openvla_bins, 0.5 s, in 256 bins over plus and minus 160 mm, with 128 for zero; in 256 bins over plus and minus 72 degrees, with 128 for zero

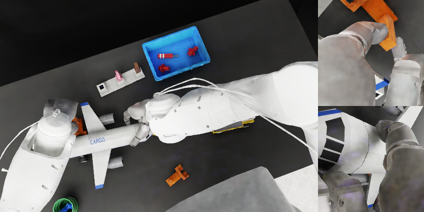R -77 85 909, -23 69 69, 20 72 -66, 54, tips -49 -67 199, -46 -134 198, -19 -80 96, 0 -82 92, 20 -87 81. L -271 44 963, -10 35 93, -27 -91 31, 11, tips -38 91 191, -38 109 193, -17 78 100, 1 80 93, 21 83 84. Camera 998, 0 -20 -98

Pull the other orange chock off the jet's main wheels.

128 127 128 128 128 128 129 128 128 128 128 128 128 128 128 128 128 128 128 128 128 128 126 121 129 128 128 128 12 128 128 128 128 128 128 128 128 128 128 128 128 128 128 128
